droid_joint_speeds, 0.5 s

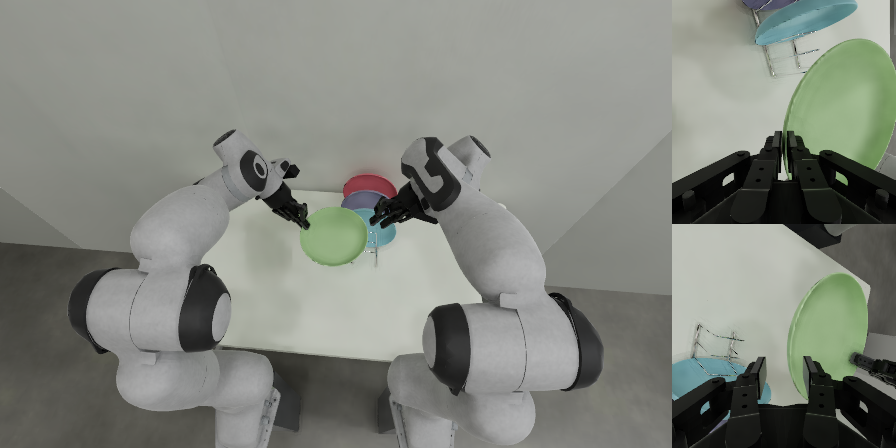R joints -3 -14 2 -138 40 108 103, 416 -123 294, -13 61 -78, -15 76 63, 34. L joints -1 -7 -5 -134 -34 112 -10, 429 94 257, -21 -50 -84, -32 -78 54, 5. Camera -115 -35 1181, 51 3 -86, 3 -100 -2

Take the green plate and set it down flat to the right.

[0.08, 0.05, 0.10, -0.09, 0.06, 0.20, 0.04, 0.60, 0.00, 0.00, 0.00, 0.00, 0.00, 0.00, 0.00, 1.00]
